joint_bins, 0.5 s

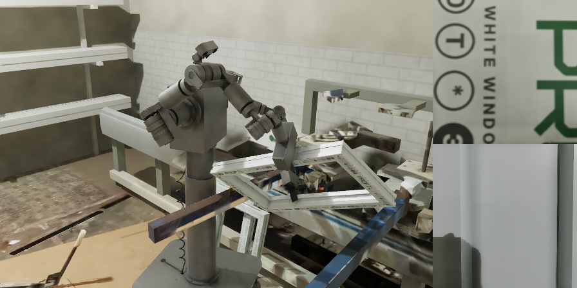R joints 33 79 77 69 50 68 140, 507 -254 1275, 14 64 -76, -1 76 65, 53. L joints 16 88 52 -49 107 31 103, 507 2 973, 39 -83 -40, -50 -56 66, 63. Torso joints 141. Base. Camera 754 -1623 1840, -35 87 -34, 93 37 0

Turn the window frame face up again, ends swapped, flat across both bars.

138 136 125 128 122 129 135 38 142 129 117 134 118 131 146 71 128 128 128 128
